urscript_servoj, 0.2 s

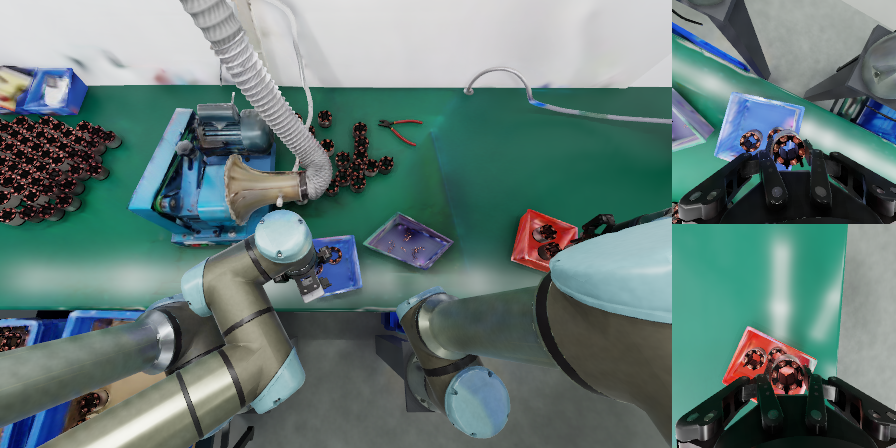R joints 22 -85 118 -124 -90 -157, 302 -627 116, 0 1 -100, -100 -1 0, 50. L joints 30 -113 142 -119 -90 -84, 256 79 117, -1 0 -100, -43 90 0, 50. Camera 150 6 788, 32 0 -95, 0 -100 0
servoj([0.3871, -1.4762, 2.0634, -2.1587, -1.5660, -2.7475]) # right
rq_move(108) # right
servoj([0.5301, -1.9758, 2.4705, -2.0805, -1.5777, -1.4694]) # left
rq_move(110) # left

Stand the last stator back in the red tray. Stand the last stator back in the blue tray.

servoj([0.4013, -1.4785, 2.0657, -2.1600, -1.5654, -2.7336]) # right
rq_move(153) # right
servoj([0.5091, -1.9538, 2.4566, -2.0922, -1.5764, -1.4915]) # left
rq_move(154) # left
